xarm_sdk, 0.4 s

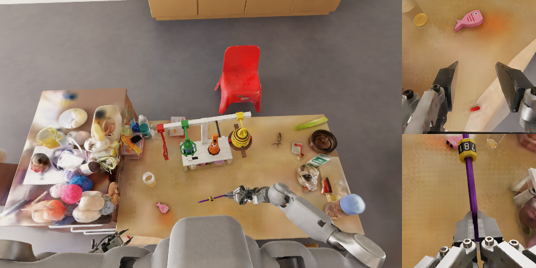R 317 -120 187, 17 74 -65, 91 14 40, 8. L 150 372 174, 52 -46 -72, -79 -57 -21, 41. Camera 32 10 1451, 46 -1 -89, -4 -100 -1
right.set_servo_cartesian([317.0, -120.2, 187.0, 148.3, -40.4, 120.7])
right.set_gripper_position(74)
left.set_servo_cartesian([150.3, 372.5, 174.1, -163.5, -41.6, -65.6])
left.set_gripper_position(398)

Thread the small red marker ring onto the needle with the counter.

right.set_servo_cartesian([316.9, -120.2, 186.9, 148.4, -40.3, 120.8])
right.set_gripper_position(0)
left.set_servo_cartesian([139.5, 403.9, 121.0, -172.1, -37.1, -52.5])
left.set_gripper_position(405)
